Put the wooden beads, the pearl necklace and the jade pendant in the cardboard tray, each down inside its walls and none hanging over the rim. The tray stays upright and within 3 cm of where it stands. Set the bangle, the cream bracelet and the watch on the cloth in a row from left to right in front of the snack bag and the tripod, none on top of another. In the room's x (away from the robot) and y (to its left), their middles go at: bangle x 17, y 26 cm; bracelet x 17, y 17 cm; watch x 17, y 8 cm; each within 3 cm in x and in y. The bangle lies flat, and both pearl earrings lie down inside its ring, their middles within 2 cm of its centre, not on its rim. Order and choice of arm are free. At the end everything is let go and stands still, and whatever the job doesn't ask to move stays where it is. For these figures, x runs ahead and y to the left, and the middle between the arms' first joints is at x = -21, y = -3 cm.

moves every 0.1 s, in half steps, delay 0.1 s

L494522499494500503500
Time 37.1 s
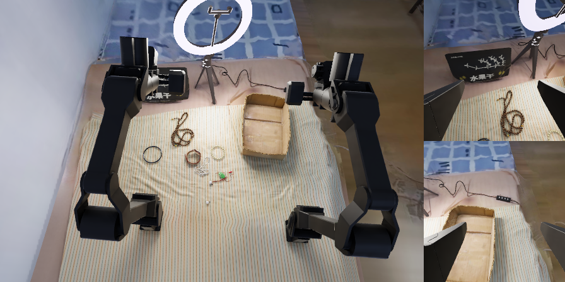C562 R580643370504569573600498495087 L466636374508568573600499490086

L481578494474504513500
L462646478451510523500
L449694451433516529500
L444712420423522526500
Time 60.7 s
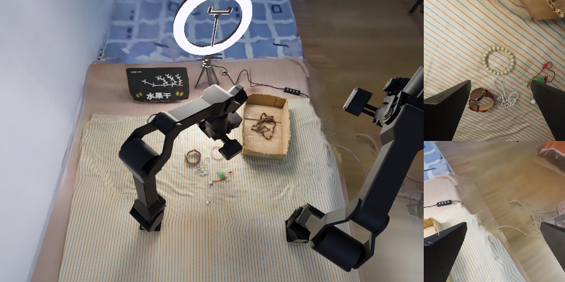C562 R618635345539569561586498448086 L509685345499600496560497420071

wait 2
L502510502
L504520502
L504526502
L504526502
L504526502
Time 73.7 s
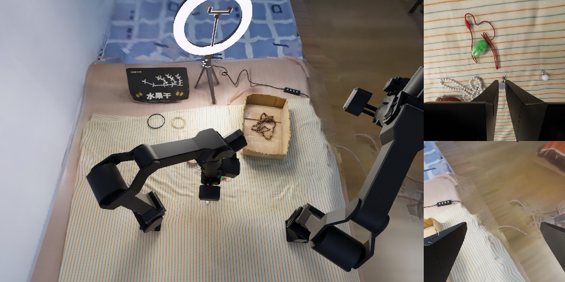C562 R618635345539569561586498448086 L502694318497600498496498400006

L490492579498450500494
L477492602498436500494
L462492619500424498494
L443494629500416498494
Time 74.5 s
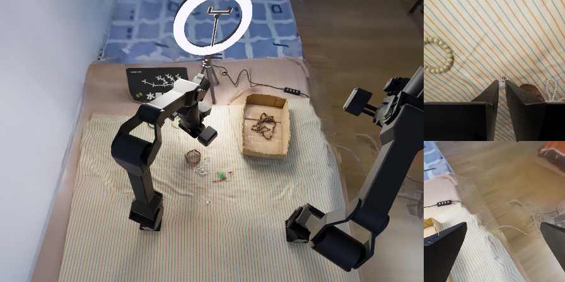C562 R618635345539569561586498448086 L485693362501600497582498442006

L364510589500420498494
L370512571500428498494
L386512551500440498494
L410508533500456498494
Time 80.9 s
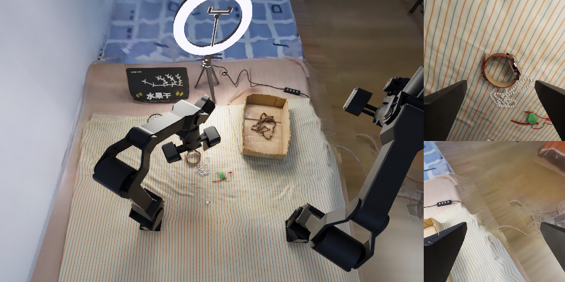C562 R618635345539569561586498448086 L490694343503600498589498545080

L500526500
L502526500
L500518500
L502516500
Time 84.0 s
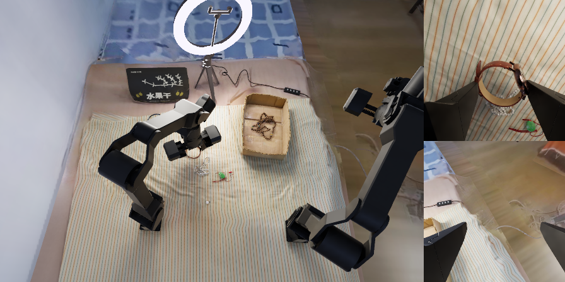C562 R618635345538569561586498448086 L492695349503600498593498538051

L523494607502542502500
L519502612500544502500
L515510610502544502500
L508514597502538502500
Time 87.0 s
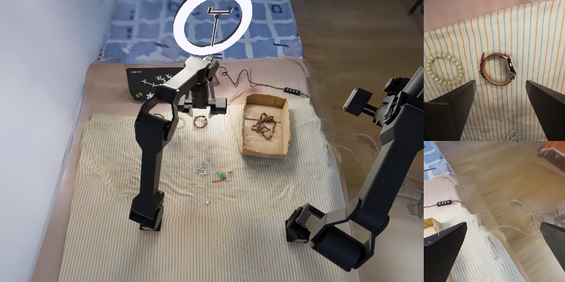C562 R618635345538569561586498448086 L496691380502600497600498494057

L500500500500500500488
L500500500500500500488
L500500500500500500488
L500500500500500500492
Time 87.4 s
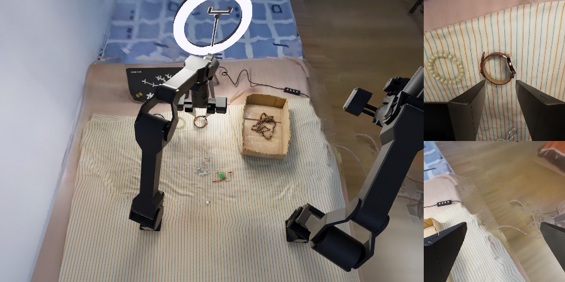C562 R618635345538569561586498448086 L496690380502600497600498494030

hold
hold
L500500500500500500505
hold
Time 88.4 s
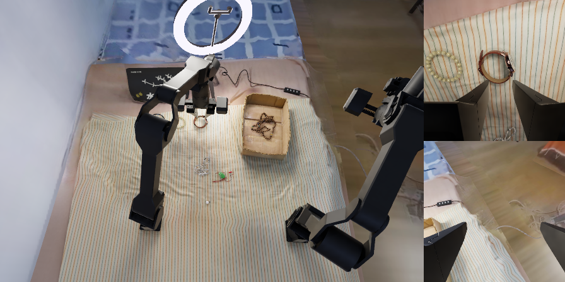C562 R618635345539569561586498448086 L497691379502600497600498496027

L532502461500480498500
L537504452498478498500
L540504444498474498500
L541504438498472498500
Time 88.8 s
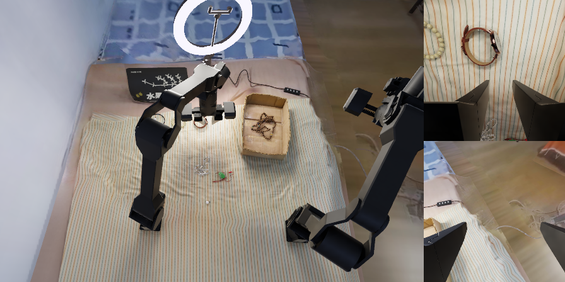C562 R618635345539569561586498448086 L505691370502600497599498512027

L541506432498470498500
L540508426498468498500
L534508423498466498500
L530508421498466498500
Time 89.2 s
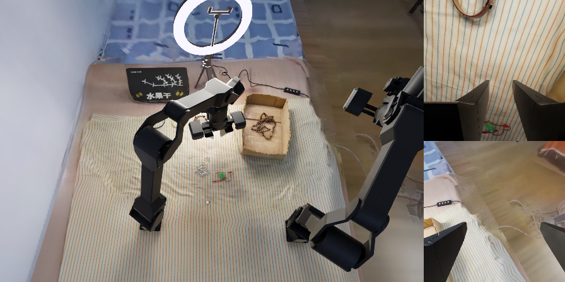C562 R618635345539569561586498448086 L512692358503600497595498531027

L526508422498466498500
L520510424498466498500
L514512425498468498500
L509512431500470498500
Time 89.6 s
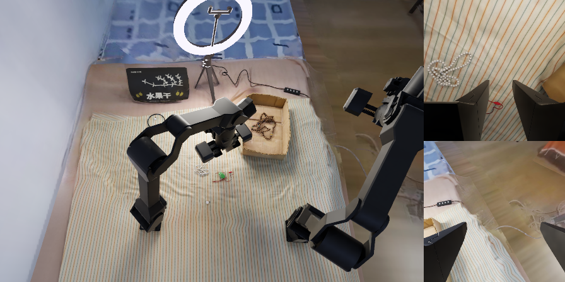C562 R618635345539569561586498448086 L517694341504600498584498555027

L506510438498474498500
L502510444498476498500
L501508452498478500500
L500508462500482500500
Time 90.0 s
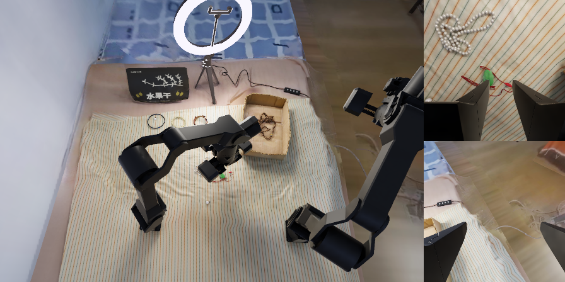C562 R618635345539569561586498448086 L517695332504600499574498567027

L499506472500488500500
L496504483500494500500
L498500496
hold
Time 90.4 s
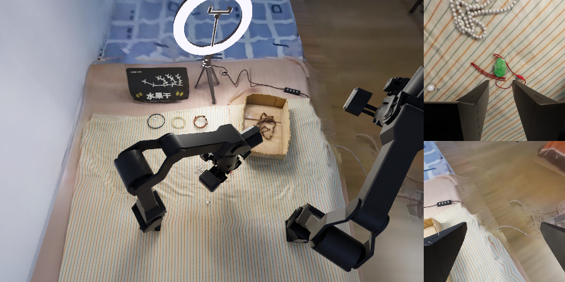C562 R618635345539569561586498448086 L517696327504600499569498572027

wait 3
L498508504
L493518507
L489522509
L489524511
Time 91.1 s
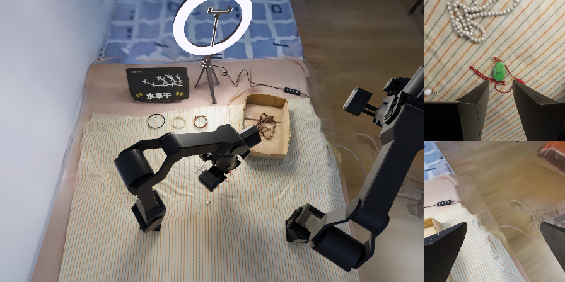C562 R618635345539569561586498448086 L516699328505600500569497573027

L493522505
L498522502
L500516498
L500510500
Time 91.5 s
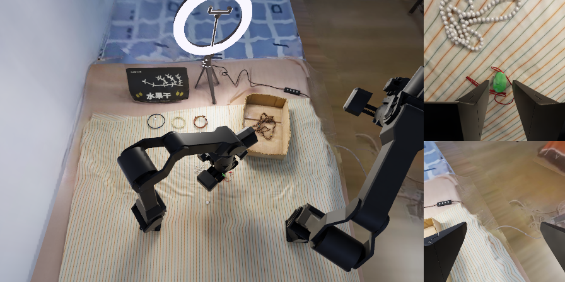C562 R618635345539569561586498448086 L516702329505600500569497572027

L500506500498498500493
L498504500498498500493
L500502498500500500492
L498500498500500502495
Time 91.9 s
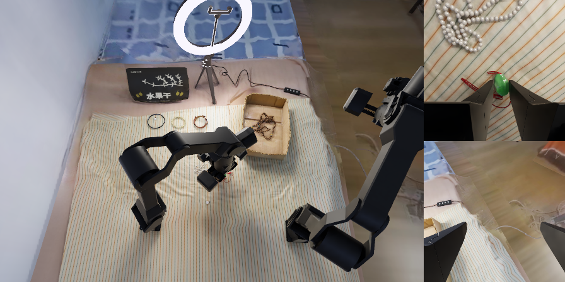C562 R618635345539569561586498448086 L515703329505600499568497573017

L500500498500500500491
L498502498500500500494
L498502498500500500486
L500500500500500500487
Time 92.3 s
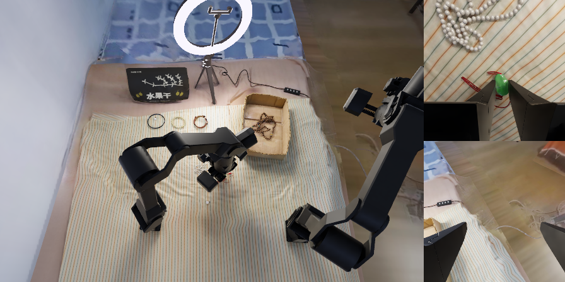C562 R618635345539569561586498448086 L515703329505600499569497573012

L500500500500500500488
L500500500500500500488
L500496500500500500488
L500494500
L500484500
L500474500
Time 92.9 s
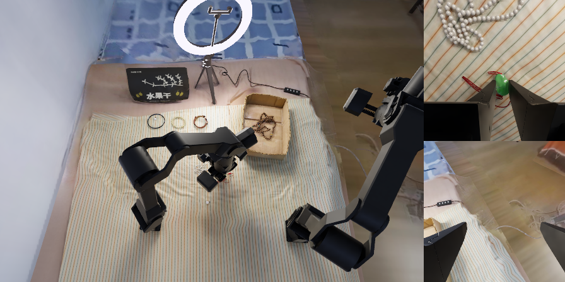C562 R618635345539569561586498448086 L515702329504600499569498573012

L502468502
L500468500
L500468500
L500468500
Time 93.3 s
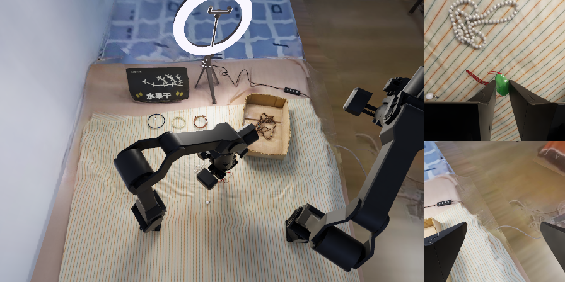C562 R618635345539569561586498448086 L515697329504600499569498573012

L500470502
L500468502
L500480500
L502492500
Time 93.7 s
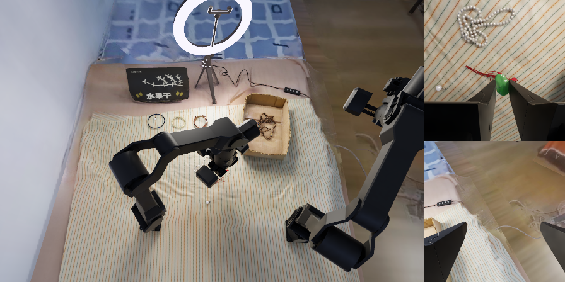C562 R618635345539569561586498448086 L515691329504600499568498573012

hold
hold
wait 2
L504496502500502500490
L511488509502508498490
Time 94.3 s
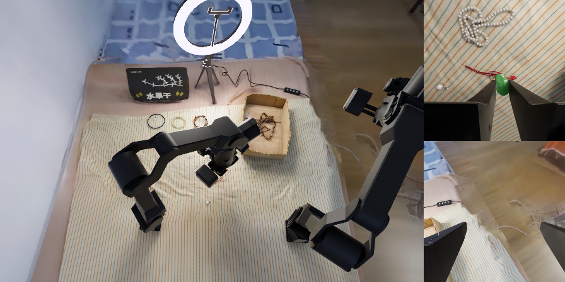C562 R618635345539569561586498448086 L515691329504600499568498573012

L518482516504516496490
L528474523505522494490
L537466530507528495490
L543456535509534493490
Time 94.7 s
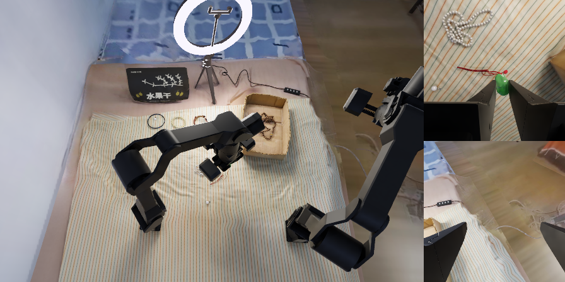C562 R618635345539569561586498448086 L521686333508600501578493562012

L546452537511540493490
L550446541513546493490
L552440543517548494490
L552438545519550494490
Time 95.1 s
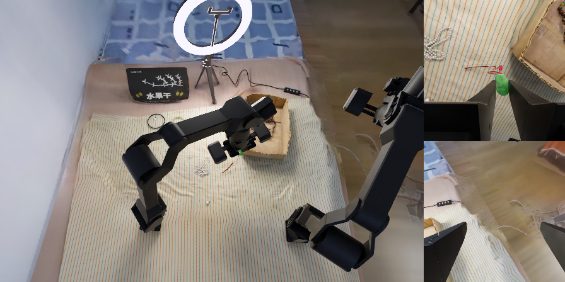C562 R618635345539569561586498448086 L531675340515599506593484535012

L550438543519550494490
L546436545519550496490
L542434540521550496490
L538438538522550498490
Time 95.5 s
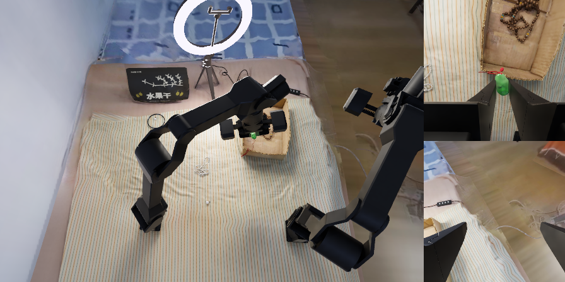C562 R618635345539569561586498448086 L540663348522597512598478498011

L535442536522546498490
L529446533522544498490
L525448529522540500490
L522456524520536502490
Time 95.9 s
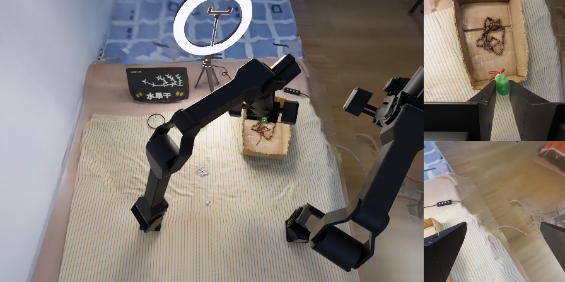C562 R618635345539569561586498448086 L546653354528594518591479465011

L516462520516530502490
L511472515514524501490
L507478511510516499490
L505488509506510501490
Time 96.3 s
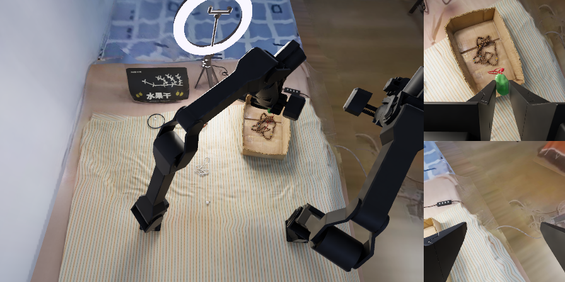C562 R618635345538569561586498448086 L548647356531593521584483449011

L502496504
hold
hold
hold
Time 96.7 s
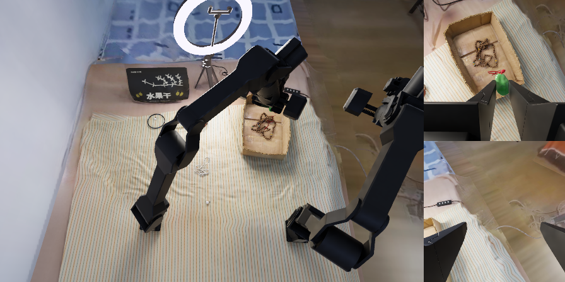C562 R618635345538569561586498448086 L549646357532593521582484446011

hold
hold
hold
L506530505495500506490
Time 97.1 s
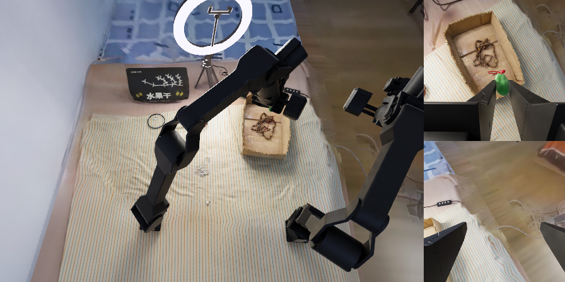C562 R618635345538569561586498448086 L549646357532593521582484446011

L517608512486500519490
L518698516472500535490
L507752507465500545490
L489734491468500541490
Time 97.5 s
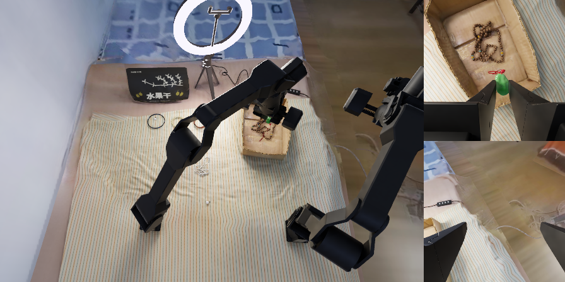C562 R618635345538569561586498448086 L551672359516598509584491447011

L483660486479500528490
L493568493491500513490
L498516498
hold
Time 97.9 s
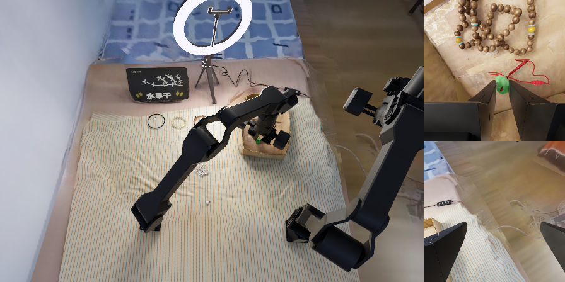C562 R618635345538569561586498448086 L549699357499600496585499448011

hold
hold
hold
hold
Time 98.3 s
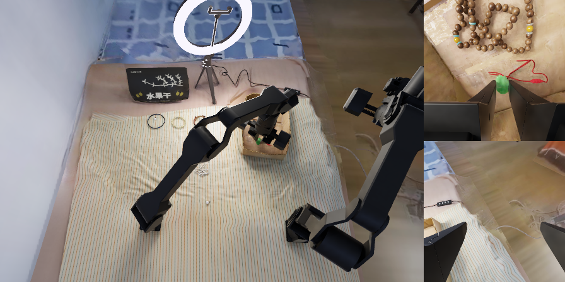C562 R618635345538569561586498448086 L549699357499600496585499448011

hold
hold
hold
hold
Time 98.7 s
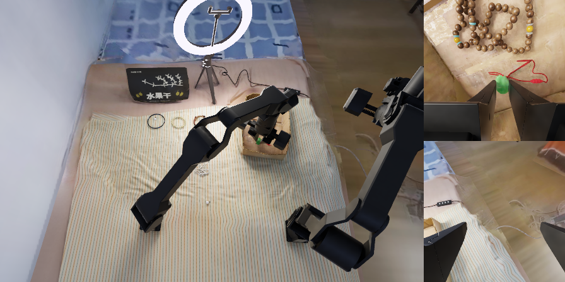C562 R618635345538569561586498448086 L549699357499600496585499448011

L500498502500500500519
L500500500500500500519
L500492500500500500517
L498490500
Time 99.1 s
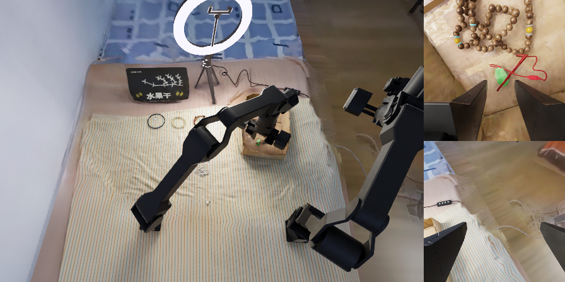C562 R618635345539569561586498448086 L549699357499600496585498448031

L500480500
L500472500
L498468500500500498489
L500468500500500498489
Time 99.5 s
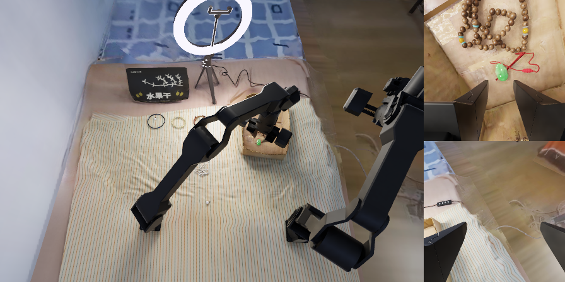C562 R618635345539569561586498448086 L549695357499600496585498448025

L500476500
L498480498
L496486498
L496484500
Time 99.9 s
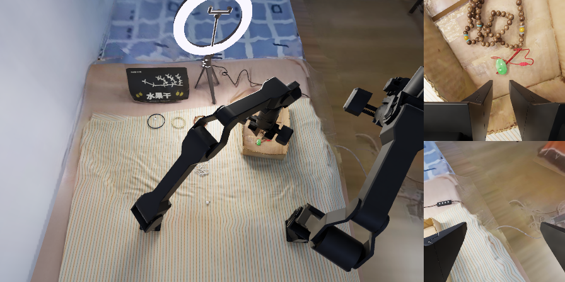C562 R618635345539569561586498448086 L549690357500600496585498448019

L498490498
L500494498
hold
hold
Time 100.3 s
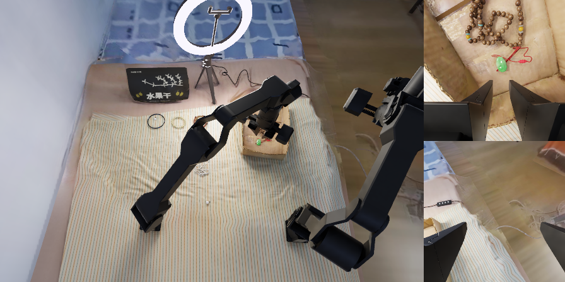C562 R618635345539569561586498448086 L549688357500600496585498448019

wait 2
L500498498
L497494488500504500500
L492490475500506500500
L490486463500510500500
L483484450500512500500
L476484441500514500500
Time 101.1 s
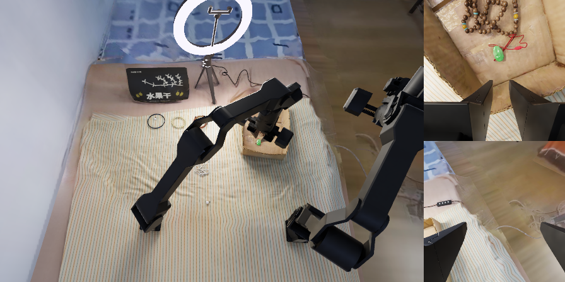C562 R618635345539569561586498448086 L547686351500600496583498444019

L469484430500516502500
L462488424500518502500
L452490419500520500500
L444496418500522500500
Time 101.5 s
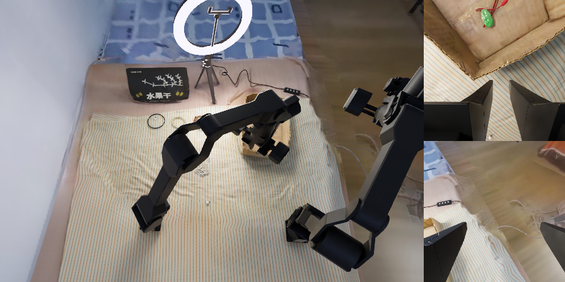C562 R618635345539569561586498448086 L539682335499600496575498433019

L438504415500522500500
L432510417500522502500
L426516420500520502500
L423522426500522500500
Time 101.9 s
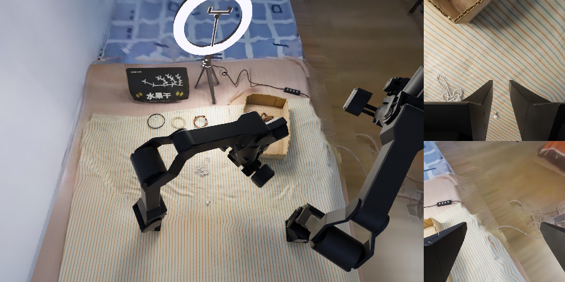C562 R618635345539569561586498448086 L527682320498600496565498424019

L423530432500520500500
L424534438502520500500
L427534444502518500500
L434536453500516500500
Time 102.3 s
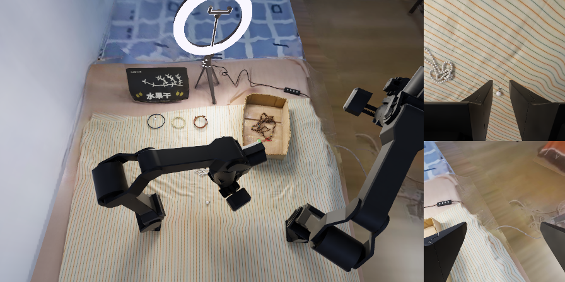C562 R618635345539569561586498448086 L511687306499600497554498416019

L443534464500514502500
L454530473500510500500
L466522480500508500500
L479514488
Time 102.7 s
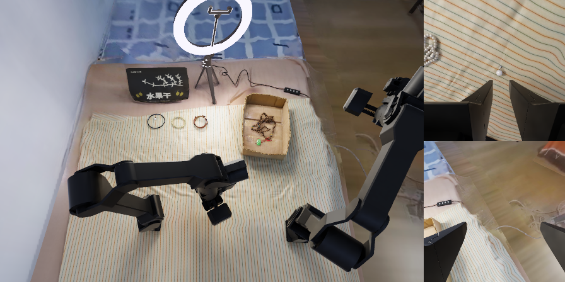C562 R618635345539569561586498448086 L499694299498600497546498411019

L492506495
L498502498
hold
hold
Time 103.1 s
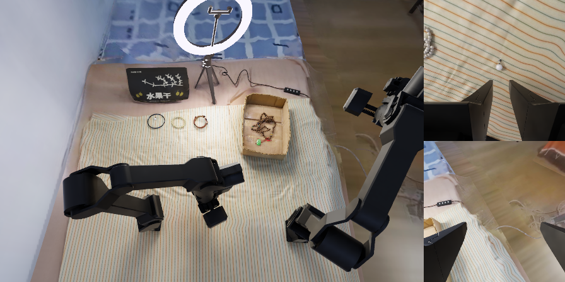C562 R618635345539569561586498448086 L498694298498600497545498411019

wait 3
L502508502
L506516503
L506520505
L508520505
L506522505
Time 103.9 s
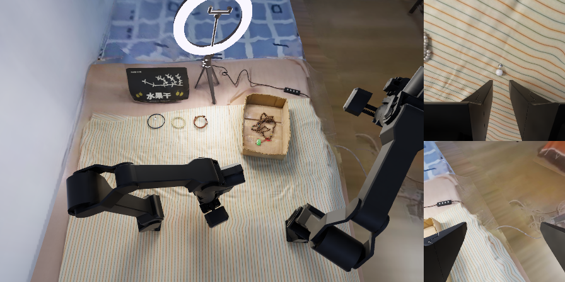C562 R618635345539569561586498448086 L500697299498600497545498411019

L508520503
L504520502
L500520500
L498514500
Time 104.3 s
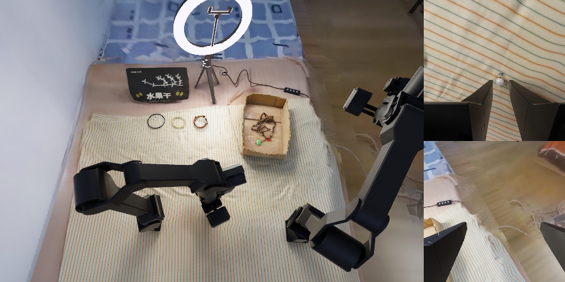C562 R618635345539569561586498448086 L501701300498600497545498411019

L498508500
L498508500
L500508500500500500493
L500506500500500500493
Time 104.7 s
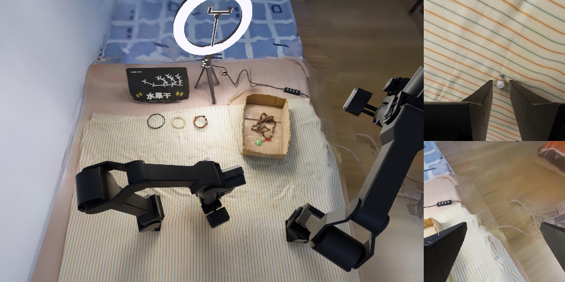C562 R618635345539569561586498448086 L501703300498600497545498411016

L500502500500500500495
hold
L498500500500500502490
L498500500500500502492
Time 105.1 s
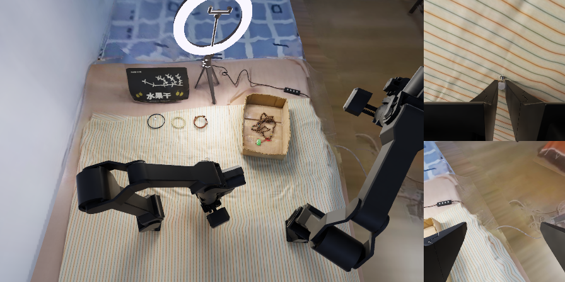C562 R618635345538569561586498448086 L501703300499600497545498411007

L498502500500500500494
L500500500500500500494
L498498500500500500494
L500494500
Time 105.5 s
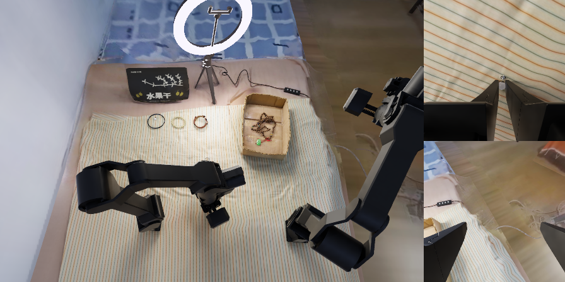C562 R618635345538569561586498448086 L501703300498600497545498411006

L498484500
L500474500
L500468500
L500470500
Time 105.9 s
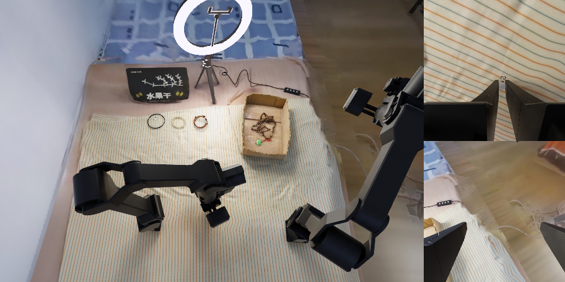C562 R618635345538569561586498448086 L501700300498600497545498411006

L502482500
L502492500
hold
hold
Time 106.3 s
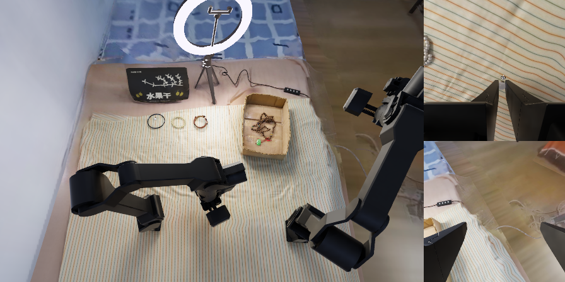C562 R618635345538569561586498448086 L501697300498600497545498411006

hold
L500500504
L504496517500494500494
L509494531500486500494
L513490550500478500494
L509490565500472502494
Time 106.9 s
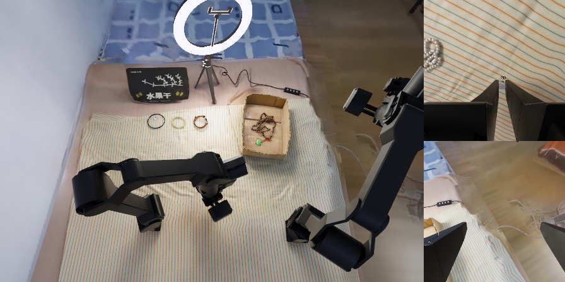C562 R618635345538569561586498448086 L502696304498600497551498414006

L508486583500466500494
L500486599500462500494
L489488609500458500494
L476490620500456500494
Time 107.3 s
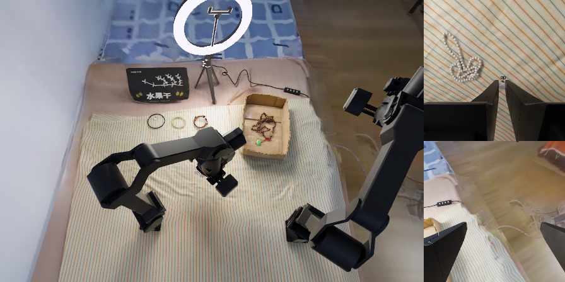C562 R618635345538569561586498448086 L503693324499600496573498431006

L459492626500454500494
L443494629500452500494
L425498627502452500494
L411502620502454500494
